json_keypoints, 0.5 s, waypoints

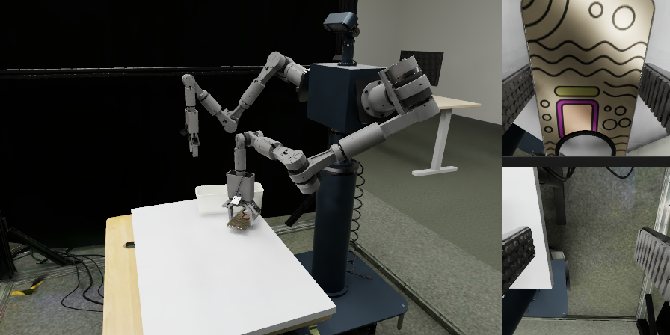R 459 -407 186, 1 3 -100, -2 -100 -3, 73. L 368 8 27, -2 -3 -100, 72 -70 1, 77. Camera 741 1147 684, -32 -88 -34, -94 34 0
{"right": {"points": [458.5, -409.6, 306.0, 460.0, -359.9, 187.2, 458.4, -453.3, 184.9]}, "left": {"points": [370.0, 11.9, 147.1, 402.8, -25.5, 27.7, 333.4, 41.6, 26.7]}}

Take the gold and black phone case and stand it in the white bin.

{"right": {"points": [458.6, -315.8, 328.6, 462.6, -245.6, 224.5, 459.9, -316.9, 203.0]}, "left": {"points": [408.3, 49.8, 194.2, 443.7, -12.6, 87.6, 363.5, 30.6, 75.3]}}
